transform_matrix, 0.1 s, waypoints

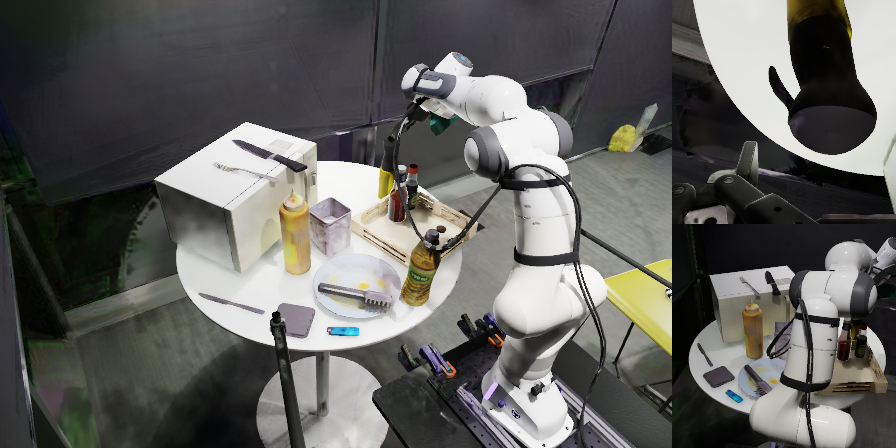R 768 -168 248, 47 22 -86, -41 91 1, 89. Camera -372 732 1031, 67 -39 -63, -50 -86 0
matrix: -0.781 -0.415 0.468 0.768 -0.351 0.910 0.222 -0.168 -0.517 0.009 -0.856 0.248; gripper: 0.089

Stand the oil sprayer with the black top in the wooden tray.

matrix: -0.865 -0.057 0.499 0.762 -0.047 0.998 0.034 -0.158 -0.500 0.006 -0.866 0.244
